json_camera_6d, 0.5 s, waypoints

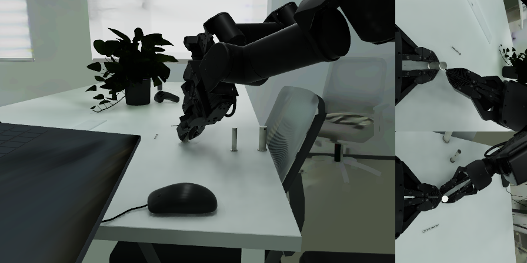R -28 -47 972, -17 91 -37, -96 -7 28, 3. L -33 9 951, -32 44 84, 91 -10 40, 19. Camera 258, 0 -97 -24
{"right": {"position": [-0.028, -0.047, 0.972], "rotation": [-0.229, -0.407, -0.884, -0.958, -0.069, 0.280], "gripper": 0.003}, "left": {"position": [-0.033, 0.009, 0.951], "rotation": [-0.256, -0.894, 0.368, 0.911, -0.095, 0.402], "gripper": 0.019}}

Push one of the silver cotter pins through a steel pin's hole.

{"right": {"position": [-0.031, -0.044, 0.962], "rotation": [-0.228, -0.406, -0.885, -0.958, -0.068, 0.278], "gripper": 0.000}, "left": {"position": [-0.033, 0.009, 0.951], "rotation": [-0.256, -0.894, 0.368, 0.911, -0.096, 0.401], "gripper": 0.000}}
